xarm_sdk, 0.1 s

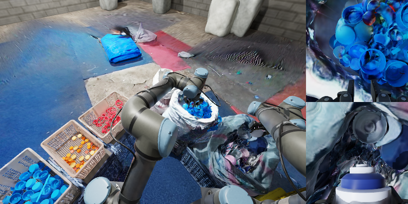R 388 -615 812, -1 5 -100, -27 -96 -4, 71. L 573 -200 846, 6 -5 -100, -27 -96 3, 28. Camera -91 61 1606, 67 3 -74, 5 -100 1
right.set_servo_cartesian([388.5, -615.2, 811.7, -177.5, 1.1, -15.9])
right.set_gripper_position(688)
left.set_servo_cartesian([573.3, -199.9, 846.3, 178.1, -3.8, -15.6])
left.set_gripper_position(268)

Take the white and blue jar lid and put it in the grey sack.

right.set_servo_cartesian([383.1, -619.8, 778.7, -179.8, 0.1, -24.4])
right.set_gripper_position(301)
left.set_gripper_position(274)
